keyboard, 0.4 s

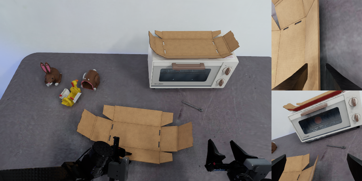R 269 559 230, -15 12 98, 92 37 10, 88. L -23 711 237, 64 64 42, -12 62 -78, 28. Camera 739, 1 79 62, 100 -1 0

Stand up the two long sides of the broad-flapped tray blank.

L> d2 r2 w1 x28
